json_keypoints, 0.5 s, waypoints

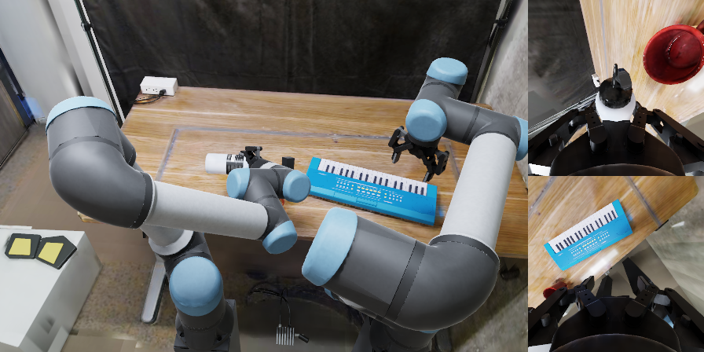R 323 -255 291, -2 1 -100, -67 -74 1, 85. L 414 194 175, 68 55 -48, -57 0 -82, 57. Camera -444 61 1060, 68 6 -73, 8 -100 0
{"right": {"points": [326.2, -256.0, 411.1, 358.7, -215.8, 290.7, 288.3, -293.7, 291.5]}, "left": {"points": [332.3, 127.8, 232.2, 392.2, 194.1, 143.4, 436.3, 194.0, 206.4]}}

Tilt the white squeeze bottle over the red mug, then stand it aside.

{"right": {"points": [326.1, -256.0, 411.0, 358.6, -215.8, 290.6, 288.2, -293.6, 291.4]}, "left": {"points": [339.5, 173.2, 270.3, 410.7, 204.3, 176.9, 432.0, 216.8, 204.7]}}
